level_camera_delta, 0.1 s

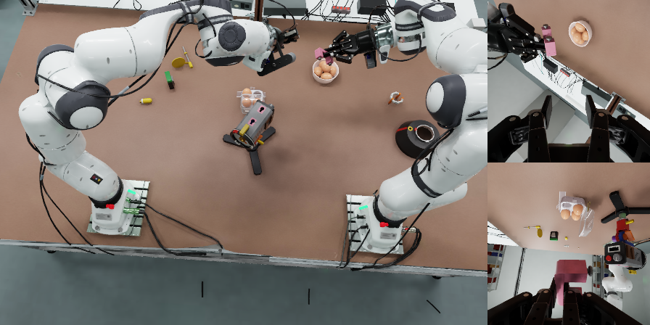R 318 959 811, -92 38 -4, 7 6 -100, 13. L 157 846 759, 52 66 54, -79 62 0, 46. Camera 1276, 1 93 36, 100 -1 0

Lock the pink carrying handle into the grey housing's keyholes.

R455475487491513512488 L497499498500500500499
